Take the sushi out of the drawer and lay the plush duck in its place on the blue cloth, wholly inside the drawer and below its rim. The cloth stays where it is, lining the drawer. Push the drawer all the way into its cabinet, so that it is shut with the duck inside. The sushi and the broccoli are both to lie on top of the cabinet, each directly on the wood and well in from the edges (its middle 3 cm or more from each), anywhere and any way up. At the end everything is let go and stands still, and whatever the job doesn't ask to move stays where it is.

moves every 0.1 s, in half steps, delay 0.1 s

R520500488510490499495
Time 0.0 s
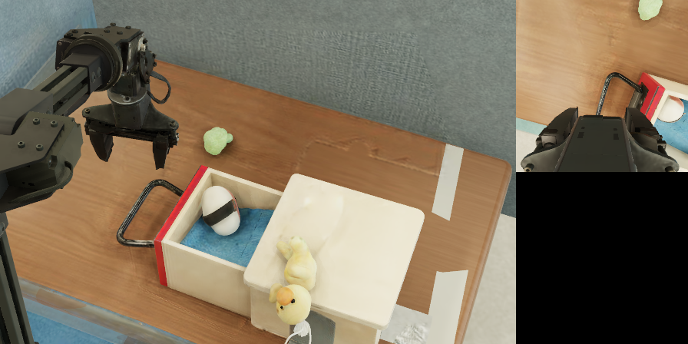C550 R470674399493600501401493514051

R539502479520478498495
R554500470527476497500
R560498469527476495500
R561498465527476495500
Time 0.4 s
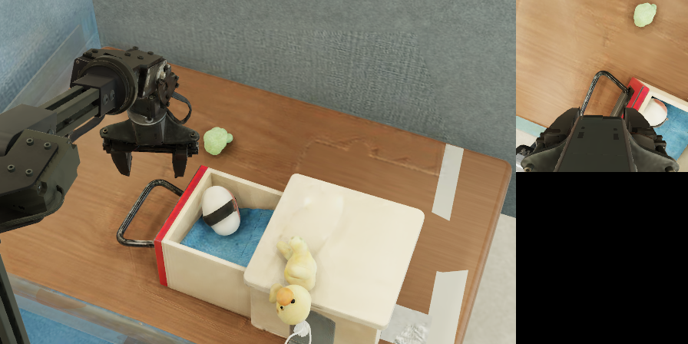C550 R478675394493599514400494494047

R558498467527476495500
R560498467527476495500
R558500469525478495500
R543498477517490496500
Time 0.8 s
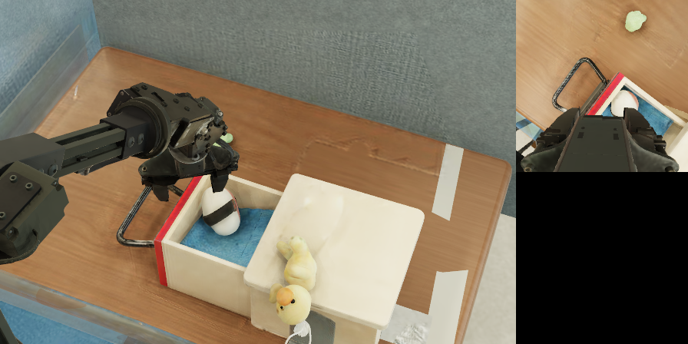C550 R488676388490595530404498473047

R535502480512492497500
R530504484512486497500
R532506482512490499500
R526506485510492499500
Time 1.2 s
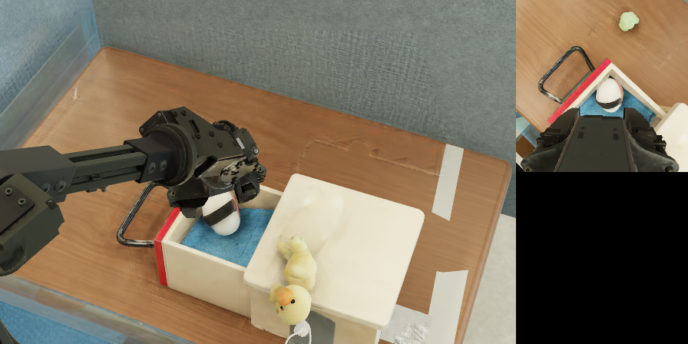C550 R493676385489592538406503465047

R517506490504494499500
R510508497
R506514501502498500500
R506518503504496500500
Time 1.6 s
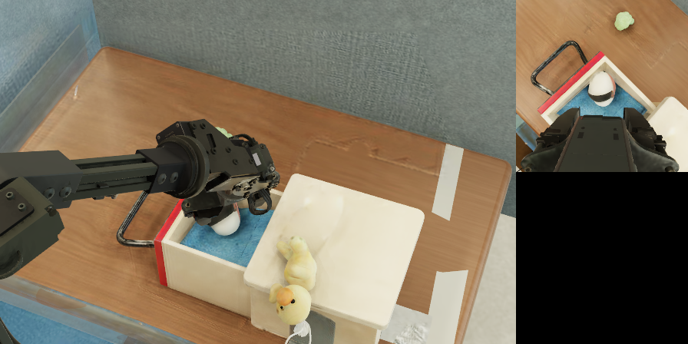C550 R495676384488591540407504462047

R506518503
R508518501
R506514501
R506508501
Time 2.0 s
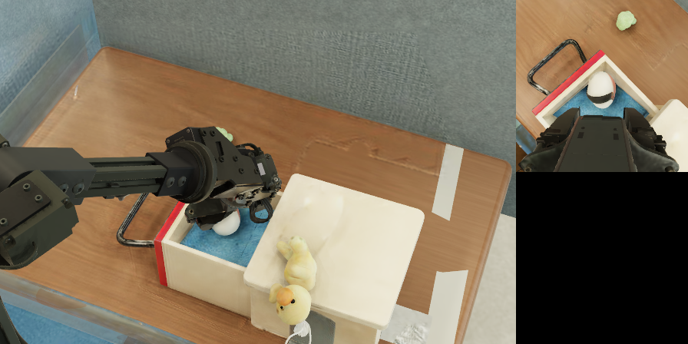C550 R496679384487590541408505461047

R504504500
R504502500
R504504499
R504504500
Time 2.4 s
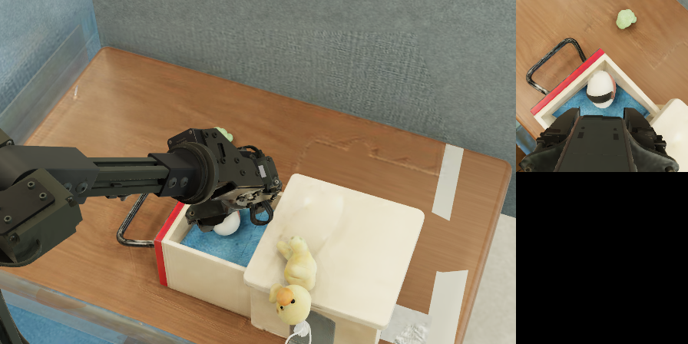C550 R496679384487590541408505461047

hold
hold
hold
hold
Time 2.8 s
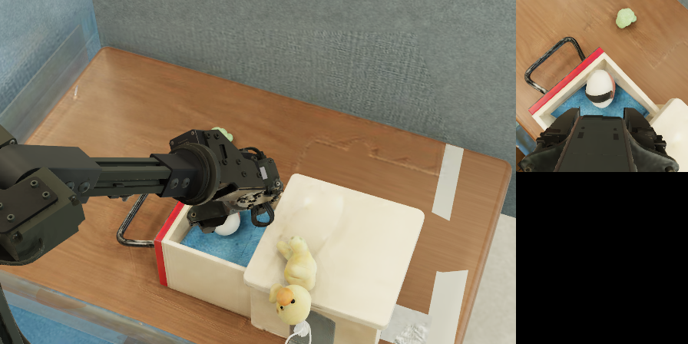C550 R496680384487590541408505461047

R493514511502496500500
R483528520502494500500
R483540520
R483544520
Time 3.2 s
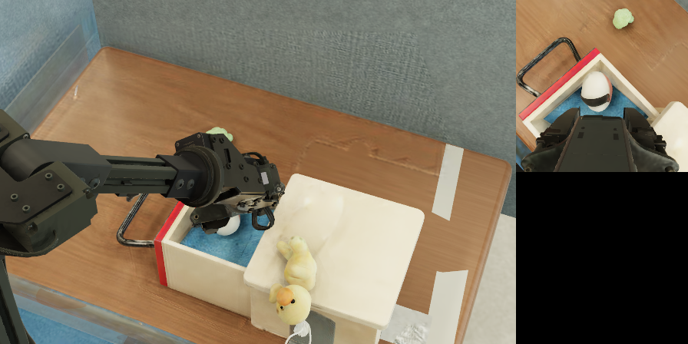C550 R496684387488590543408506461047

R486534516
R489526511
R493514507
R493510505
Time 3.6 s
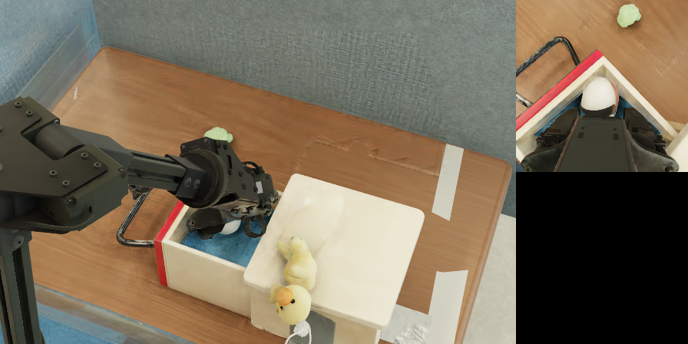C550 R495689389487590542408505461047

R497502512500500500494
R498496518500500498494
R497496512500500498488
R495498505500498500488
